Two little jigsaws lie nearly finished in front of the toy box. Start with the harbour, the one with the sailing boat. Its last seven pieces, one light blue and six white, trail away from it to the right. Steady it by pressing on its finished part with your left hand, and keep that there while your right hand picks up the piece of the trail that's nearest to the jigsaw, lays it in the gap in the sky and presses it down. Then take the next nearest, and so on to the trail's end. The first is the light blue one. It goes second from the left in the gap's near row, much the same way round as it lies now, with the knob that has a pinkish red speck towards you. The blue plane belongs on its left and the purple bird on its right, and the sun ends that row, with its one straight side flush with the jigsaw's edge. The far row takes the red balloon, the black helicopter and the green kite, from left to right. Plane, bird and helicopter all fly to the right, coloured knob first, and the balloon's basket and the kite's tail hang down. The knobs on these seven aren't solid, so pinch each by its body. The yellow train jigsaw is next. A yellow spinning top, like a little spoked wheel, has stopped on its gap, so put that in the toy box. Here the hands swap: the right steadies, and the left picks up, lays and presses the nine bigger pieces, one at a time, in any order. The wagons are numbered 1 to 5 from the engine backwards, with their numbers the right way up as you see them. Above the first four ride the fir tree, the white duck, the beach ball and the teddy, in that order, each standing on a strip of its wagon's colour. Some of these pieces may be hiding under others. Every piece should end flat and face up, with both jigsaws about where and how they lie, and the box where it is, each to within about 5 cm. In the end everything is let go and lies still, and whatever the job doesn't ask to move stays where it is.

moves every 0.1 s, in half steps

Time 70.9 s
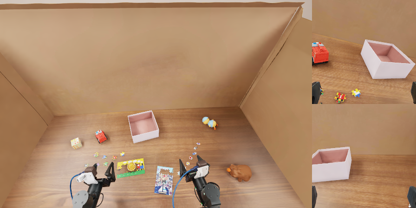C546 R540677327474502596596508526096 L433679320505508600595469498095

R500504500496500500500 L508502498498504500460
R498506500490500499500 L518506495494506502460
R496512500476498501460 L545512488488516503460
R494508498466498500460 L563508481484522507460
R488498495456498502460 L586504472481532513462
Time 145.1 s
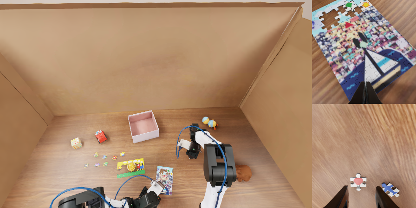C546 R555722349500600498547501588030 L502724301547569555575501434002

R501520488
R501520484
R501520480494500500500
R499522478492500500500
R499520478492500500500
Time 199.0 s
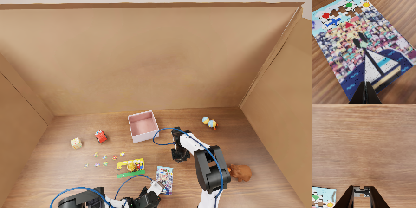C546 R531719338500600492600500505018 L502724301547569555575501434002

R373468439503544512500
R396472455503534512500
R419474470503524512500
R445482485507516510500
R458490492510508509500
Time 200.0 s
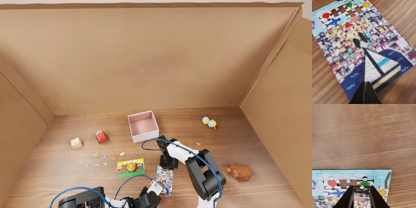C546 R516722329499600492599500487018 L502724301547569555575501434002

R480480503506498504500
R480480503506498504500
R480480503506498506500
R480480503506498506500
R482480505506498506500
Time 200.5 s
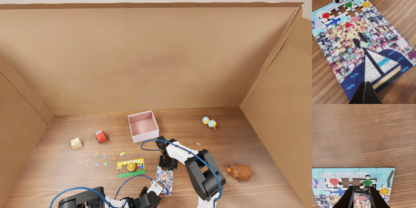C546 R515722328499600493599500488018 L502724301547569555575501434002

R486480507506498506500
R490482507506498504500
R492486508
R492492506
R494494506
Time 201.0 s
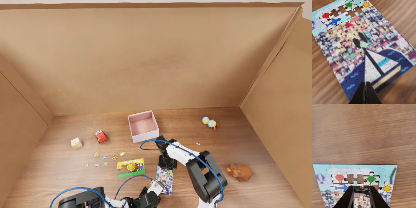C546 R514720329498600495599502489018 L502724301547569555575501434002

R496494506
R496496504
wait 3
R496504498
R494510496500496498500
R494516494
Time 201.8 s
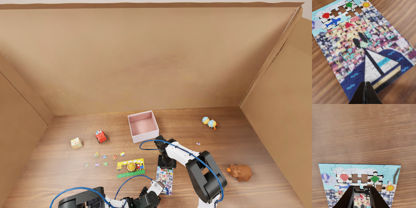C546 R513720329497600496599503490018 L502724301547569555575501434002

R496522494502498496500
R500526494
R507530488498502494500
R513532485496502492500
R515536481495502490500
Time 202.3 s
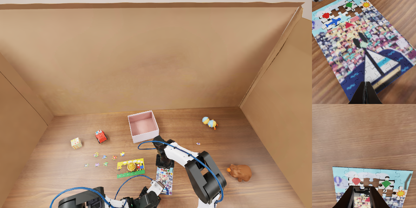C546 R509720331494600500599506491018 L502724301547569555575501434002

R519536479493502488500
R521538479493502488500
R521538479493502488500
R521538479493502488500
R523538479493502488500
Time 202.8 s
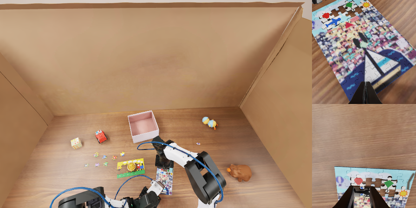C546 R509720330495600501599505491018 L502724301547569555575501434002

R523538479493502488500
R525538479491502487500
R523536479491502489500
R519530483492502492500
R512516493496500494500
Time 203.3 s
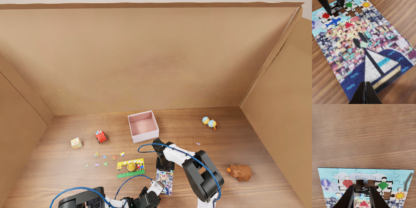C546 R511724328498600497600501490018 L502724301547569555575501434002

R506506498
R504502500
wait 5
R502492506498500502500
R501482510498500504500
R503470512498500508500
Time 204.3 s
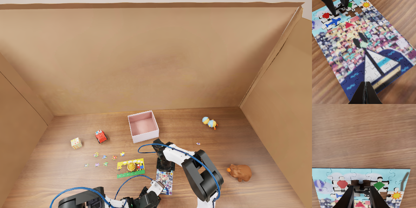C546 R513724327501600496600498490018 L502724301547569555575501434002

R501460516497500510500
R495460520501500512500
R487464523505498514500
R483474519507498512500
R481480517510498509500
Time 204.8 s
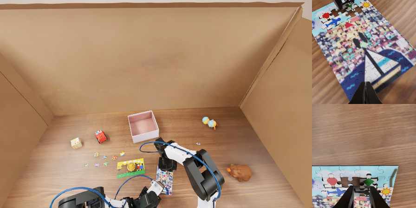C546 R515723327501600492599498490018 L502724301547569555575501434002

R479486515510498509500
R481492513510500507500
R484494507508500504500
R486498499
R488500497
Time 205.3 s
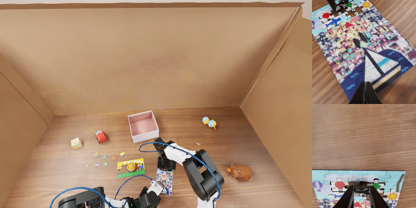C546 R513724328500600495600500490018 L502724301547569555575501434002

R490502499
R492502500
R494502500
R496502498502500498500
R496502500
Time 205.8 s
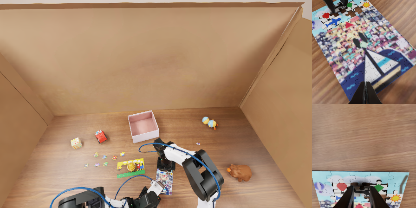C546 R512724328499600497600500490018 L502724301547569555575501434002

R496500500
R496500500
R494500500
R496500500
hold
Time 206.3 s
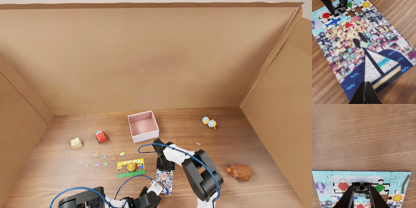C546 R512724328500600497600500490018 L502724301547569555575501434002

hold
hold
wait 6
R500500500500500500507
R500500500500500500507
hold
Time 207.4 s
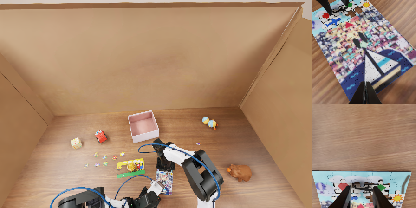C546 R512724328500600497599500490024 L502724301547569555575501434002

hold
R498494502502500502500
R498488504504500502500
R498488504
R498488504
R498488504
R498488504
R498488504
R498488504
R498488504
R498490504
R498494502
hold
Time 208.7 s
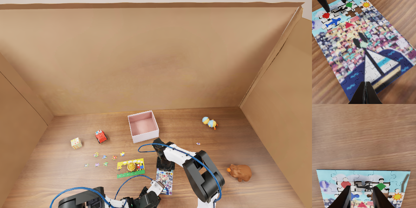C546 R512723329499600499599501490024 L502724301547569555575501434002

hold
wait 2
R500498500500500502481
R500498502500500502481
R500500500500500500493
hold
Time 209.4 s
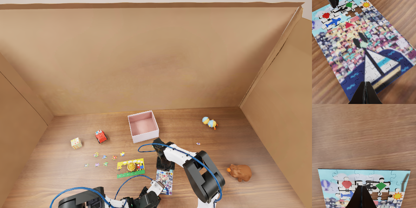C546 R511723329499600499599501490002 L502724301547569555575501434002

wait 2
R500506498
R502510494498498500500
R502514492496498498500
R502516492
R504518492494500498500
R505522490492500496500
R505526488492498496500
R507530488490498495500
R507530488490500495500
R507528488492500496500
R505524490492500496500
R505522490492498496500
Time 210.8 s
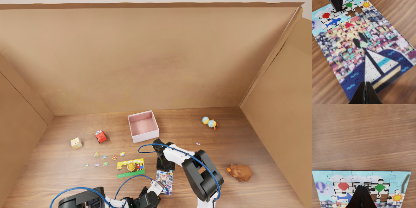C546 R512725328500600497600500490002 L502724301547569555575501434002

R505522490494500498500
R504520492494500498500
R498498500500500502500
R494482506506500504500
R494474508510500507500
R491468510512500509500
R491468510510500509500
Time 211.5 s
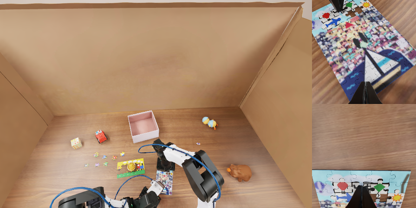C546 R512724328500600498600500490002 L502724301547569555575501434002

R491474510508498506500
R494480508506500504500
R494480508506500504500
R494480508506500504500
R494480508506498504500
R494482508506500504500
R494486506
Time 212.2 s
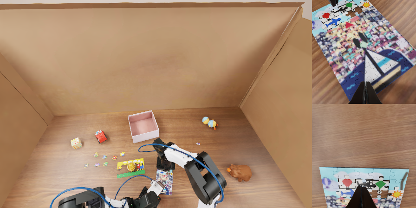C546 R511722329498600501599502490002 L502724301547569555575501434002

R496492504
R496496502
R496498502
R498498502
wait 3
R496490504504500502500
R496482506506500504500
R496482506506488504500
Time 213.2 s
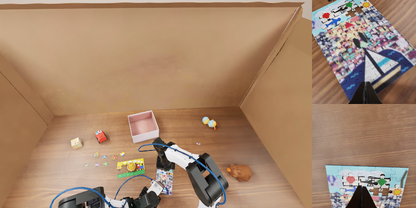C546 R511720329496600503599504491002 L502724301547569555575501434002

R500486504504478500500
R506492502504450496500
R510494503506428492500
R514494503507410488500
R518496501507400486500
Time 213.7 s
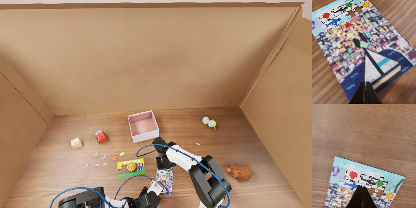C546 R510717330495600506597504524002 L502724301547569555575501434002

R524502501507396482540
R526504501507394482540
R530508498507394480527
R532512496505394478509
R532518494505396476505
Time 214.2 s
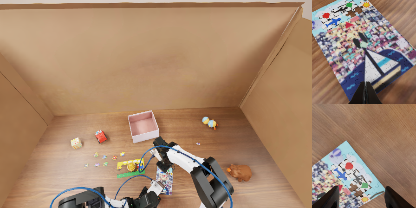C546 R512716330497600509563495577049 L502724301547569555575501434002

R532520496503396476500
R532524496503408478500
R528524495501420480500
R526526493501444484500
R524528495499462488500
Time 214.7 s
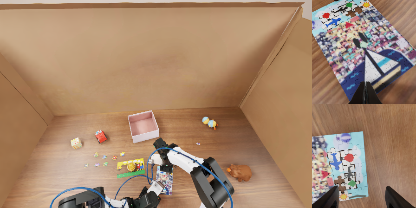C546 R514718331500599512518488598049 L502724301547569555575501434002

R524524493497478490500
R522520493496488492500
R522520493496494494500
R522520493496498494500
R522520491496500494500
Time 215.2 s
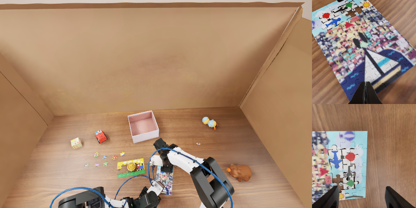C546 R514718331500599513510488599049 L502724301547569555575501434002

R522520493496500494500
R516516495496500494500
R510510497
R506508496
R504508496
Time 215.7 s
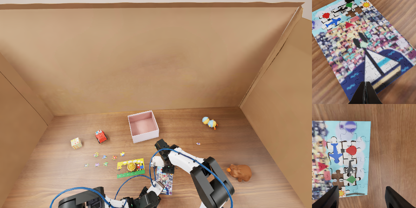C546 R517720330503599512510488599049 L502724301547569555575501434002

R502508498
R500506498
R500504498
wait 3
R502506500
R504512502502502500500
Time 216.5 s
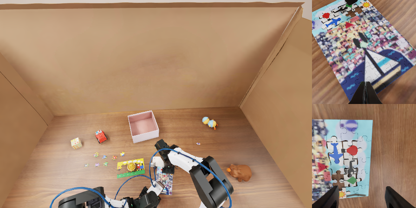C546 R517721330503599511510489599049 L502724301547569555575501434002

R504510502
R506510498
R504510500
R504512500
R502512500
